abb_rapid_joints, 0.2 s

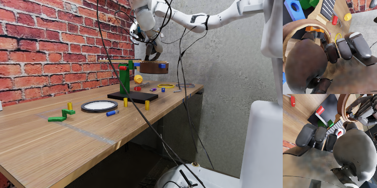R joints 18 -32 -54 -80 -2 -12 78, 570 -29 339, -50 5 -86, -83 -32 46, 24, tips -63 -146 228, -60 -177 227, -30 -140 134, -6 -137 139, 10 -146 127. L joints -7 60 63 -119 83 -48 13, 488 25 223, 69 -8 -71, -8 -100 4, 10, tips -54 160 214, -54 180 216, -28 153 120, -7 157 116, 12 161 110. Camera 28 820 242, 52 -83 -22, -85 -53 0
T_ROB_R: MoveAbsJ [17.7,-31.9,-54.2,-79.8,-2.1,-12.2,78.3], vmax, fine, tool0;
T_ROB_R: g_MoveTo 23.9;
T_ROB_R: Set_thumb [-63.3,-146.0,227.9];
T_ROB_R: Set_index [-59.9,-176.8,226.8];
T_ROB_R: Set_middle [-29.6,-139.7,134.4];
T_ROB_R: Set_ring [-6.0,-137.0,139.4];
T_ROB_R: Set_little [9.6,-146.5,127.1];
T_ROB_L: MoveAbsJ [-6.9,60.1,63.3,-119.0,83.2,-48.0,13.3], vmax, fine, tool0;
T_ROB_L: g_MoveTo 10.2;
T_ROB_L: Set_thumb [-54.1,160.5,214.1];
T_ROB_L: Set_index [-54.1,180.1,215.7];
T_ROB_L: Set_middle [-28.0,153.3,119.7];
T_ROB_L: Set_ring [-7.5,157.1,116.3];
T_ROB_L: Set_little [11.9,161.2,110.0];

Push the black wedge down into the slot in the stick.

T_ROB_R: g_MoveTo 26.0;
T_ROB_R: Set_thumb [-63.3,-146.1,227.8];
T_ROB_R: Set_index [-59.7,-176.1,226.5];
T_ROB_R: Set_middle [-29.6,-139.8,134.2];
T_ROB_L: MoveAbsJ [-6.1,60.4,63.6,-119.5,83.9,-47.2,12.8], vmax, fine, tool0;
T_ROB_L: g_MoveTo 0.0;
T_ROB_L: Set_thumb [-54.4,160.0,214.4];
T_ROB_L: Set_index [-54.0,179.7,215.6];
T_ROB_L: Set_ring [-7.5,157.0,116.3];
